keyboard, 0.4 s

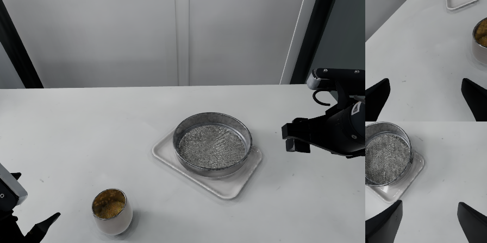R 226 304 289, -3 87 50, 100 7 -5, 71. L -285 380 235, 16 59 79, 73 47 -50, 100. Camera 488, -1 65 76, 100 2 0

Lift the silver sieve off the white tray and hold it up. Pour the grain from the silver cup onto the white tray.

R> a16 f21 w50 k9 q1 l1 x11 L> d23 f13 w2 k1 e10 l2
